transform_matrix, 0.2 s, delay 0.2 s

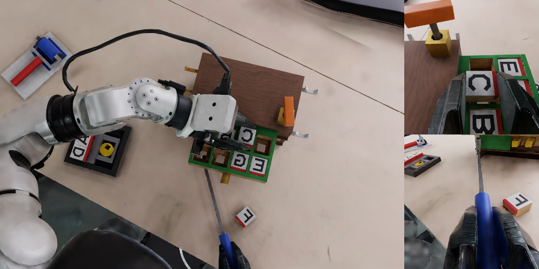R 133 -83 48, 67 71 -24, 70 -70 -11, 16. L 297 -18 130, 25 -86 -44, -96 -28 0, 27. Camera 146 -27 832, 17 10 -98, 50 -87 0
right matrix: 0.248 0.704 0.665 0.133 0.091 -0.700 0.708 -0.083 0.965 -0.114 -0.238 0.048; gripper: 0.016
left matrix: 0.125 -0.961 0.248 0.297 -0.423 -0.277 -0.863 -0.018 0.898 0.003 -0.441 0.130; gripper: 0.027

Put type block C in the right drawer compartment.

right matrix: 0.249 0.704 0.665 0.133 0.092 -0.701 0.707 -0.084 0.964 -0.115 -0.239 0.048; gripper: 0.000
left matrix: 0.142 -0.960 0.241 0.294 -0.443 -0.279 -0.852 -0.017 0.885 0.015 -0.465 0.130; gripper: 0.000
